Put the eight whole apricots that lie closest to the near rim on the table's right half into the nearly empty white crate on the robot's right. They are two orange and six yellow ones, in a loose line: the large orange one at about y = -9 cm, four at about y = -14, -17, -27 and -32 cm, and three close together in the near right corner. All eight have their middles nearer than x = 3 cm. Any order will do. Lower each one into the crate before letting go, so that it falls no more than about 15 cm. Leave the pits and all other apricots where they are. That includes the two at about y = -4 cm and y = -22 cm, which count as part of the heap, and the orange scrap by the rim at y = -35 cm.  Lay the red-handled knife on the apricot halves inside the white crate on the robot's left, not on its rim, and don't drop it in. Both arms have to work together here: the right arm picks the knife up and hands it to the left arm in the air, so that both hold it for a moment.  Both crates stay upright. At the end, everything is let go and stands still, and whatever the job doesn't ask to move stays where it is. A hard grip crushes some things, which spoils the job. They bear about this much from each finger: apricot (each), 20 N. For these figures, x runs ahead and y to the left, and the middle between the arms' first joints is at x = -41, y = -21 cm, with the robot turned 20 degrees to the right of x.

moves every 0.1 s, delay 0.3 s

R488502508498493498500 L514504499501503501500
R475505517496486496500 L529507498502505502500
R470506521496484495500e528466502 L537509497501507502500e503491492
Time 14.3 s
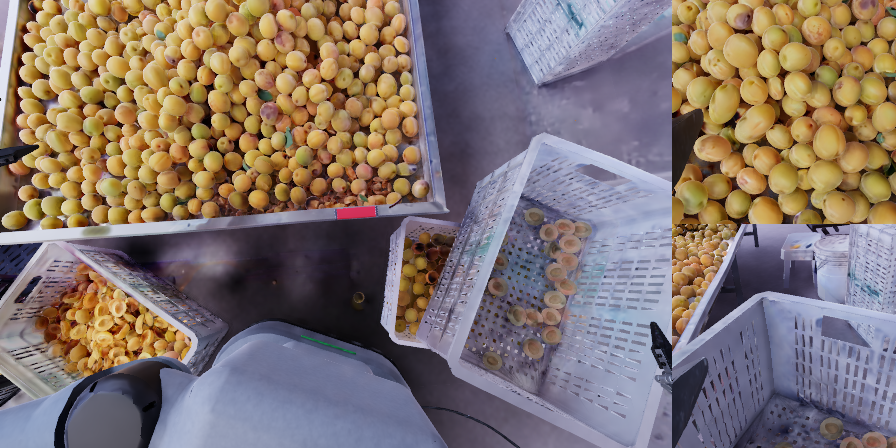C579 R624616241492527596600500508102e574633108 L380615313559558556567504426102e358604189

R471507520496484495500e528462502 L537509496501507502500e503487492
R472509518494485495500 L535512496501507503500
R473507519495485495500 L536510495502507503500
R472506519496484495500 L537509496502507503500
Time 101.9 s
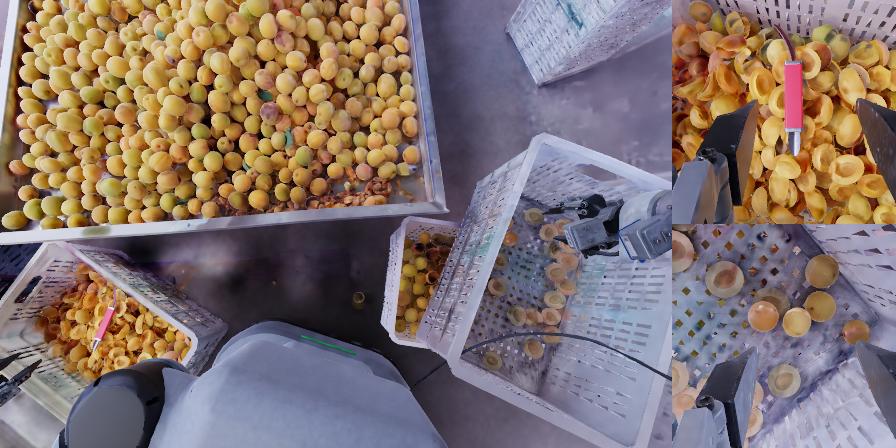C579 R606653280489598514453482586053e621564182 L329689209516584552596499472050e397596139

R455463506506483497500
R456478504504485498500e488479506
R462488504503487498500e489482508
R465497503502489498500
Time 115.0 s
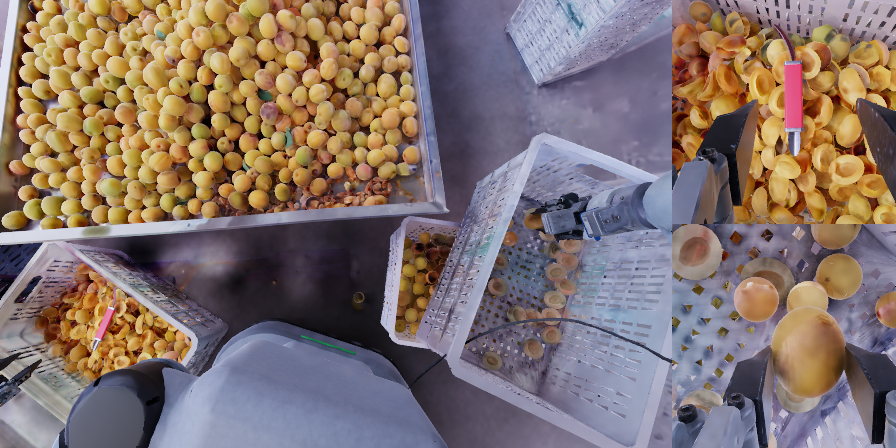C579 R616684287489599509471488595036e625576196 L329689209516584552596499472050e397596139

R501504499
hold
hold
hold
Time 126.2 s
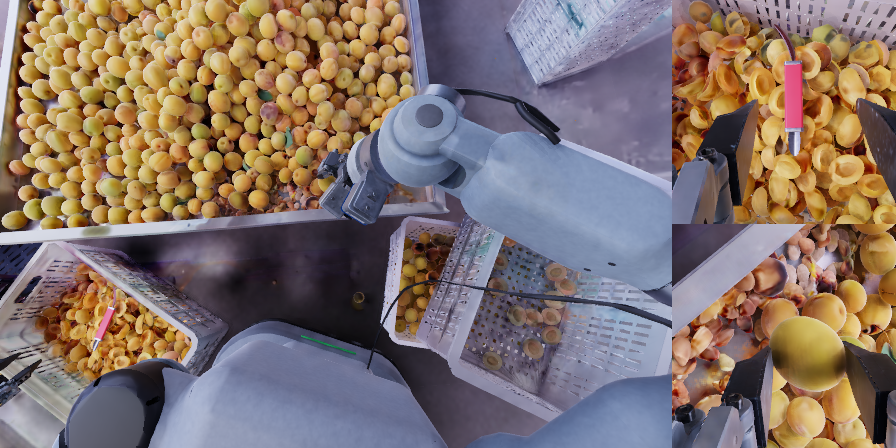C579 R498651300464592515420461545037e601570240 L329689209516584552596499472050e397596139

R534491497499503498500
R534491497499503498500
R534490497499504499500
R534490497499504499500
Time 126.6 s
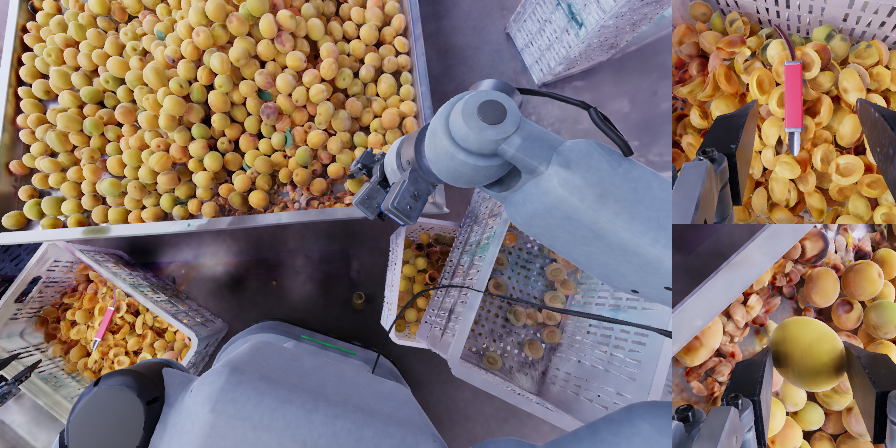C579 R513647298467593515421464550037e608569231 L329689209516584552596499472050e397596139

R534491497499504499500
R534491498499504499500
R534490498499504498500
R534490499499504498500
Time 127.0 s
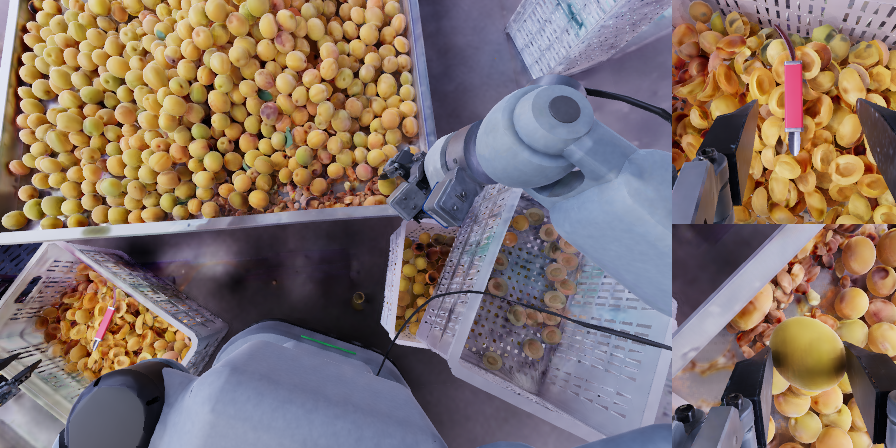C579 R527644296469594515423466555037e614570222 L329689209516584552596499472050e397596139

R534490499499504499500e506492478
R535490499499504499500e505490477
R537489499499505498500
R536490499499505499500
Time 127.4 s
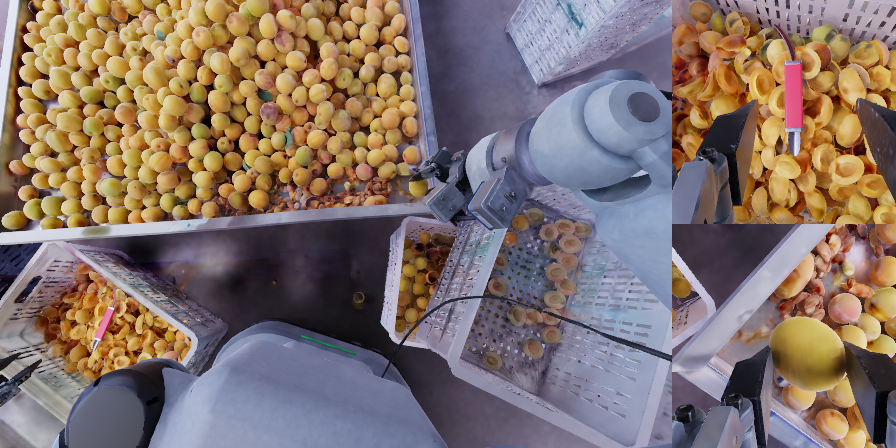C579 R540640294472595514425469559037e618570213 L329689209516584552596499472050e397596139

R535490499499504499500
R535490499499504499500e501491482
R535489499499504499500e499487482
R537490499499505498500
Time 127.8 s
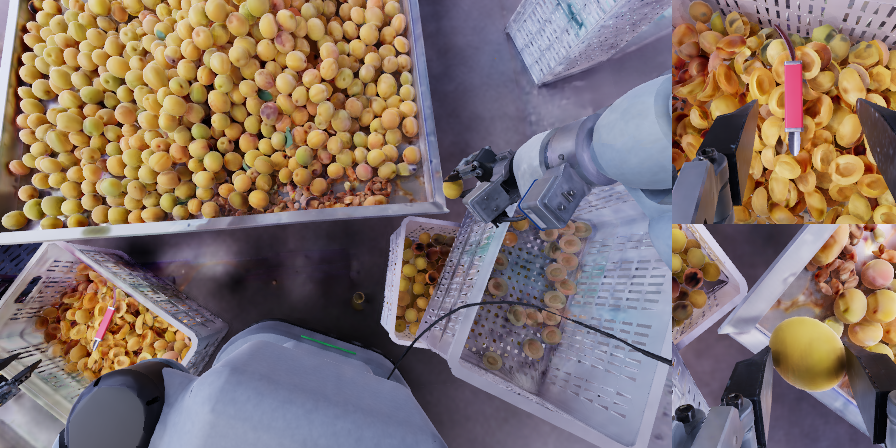C579 R555637292475596513428472564037e620568205 L329689209516584552596499472050e397596139

R537491499499505498500
R536492499499504499500
R536493499499504499500e498490485
R537498498499505499500e497488485
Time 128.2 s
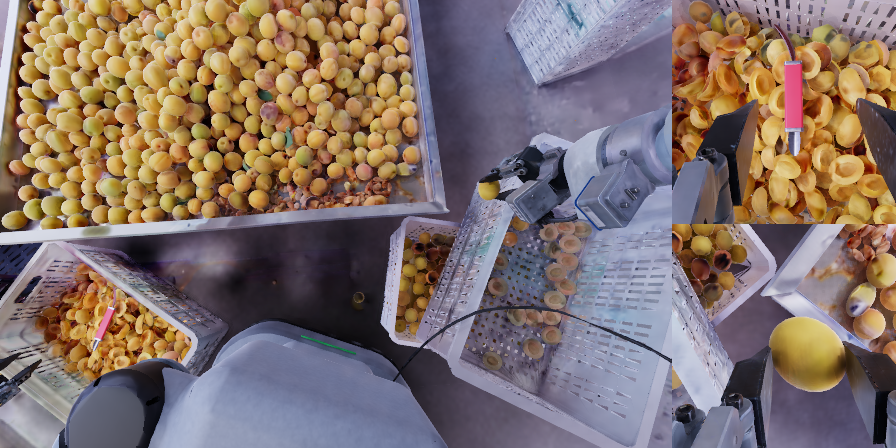C579 R569633291478597513431476568037e620565198 L329689209516584552596499472050e397596139

R538500498499505498500
R537506498499505498500
R535509499499504498500
R532516497499504499500e499496493
